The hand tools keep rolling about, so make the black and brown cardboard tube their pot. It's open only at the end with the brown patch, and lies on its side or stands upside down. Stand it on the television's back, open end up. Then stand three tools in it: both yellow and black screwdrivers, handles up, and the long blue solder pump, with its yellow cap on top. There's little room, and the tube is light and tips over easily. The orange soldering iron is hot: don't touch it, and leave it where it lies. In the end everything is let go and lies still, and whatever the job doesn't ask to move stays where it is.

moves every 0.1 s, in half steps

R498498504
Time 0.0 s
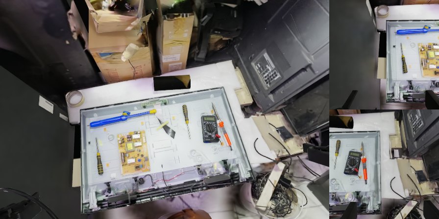C565 R599629285493588547599499516088 L416628254492589545598500518087

R489494513498504504500
R476490526493510508500
R461484543489516513500
R448482559485522517500
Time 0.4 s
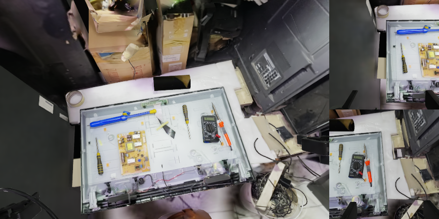C565 R594627291492590543599505509088 L416628254492589545598500518087

R437484576481526521500
R426488589476532522500
R419494605474536522500
R410506618472540524500
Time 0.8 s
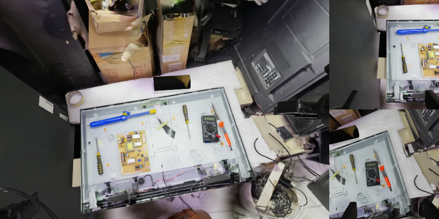C565 R580625307486594532597519487088 L416628254492589545598500518087

R405518630468544524500
R400534640466548526500
R398552648462550524500
R400572652460552523500
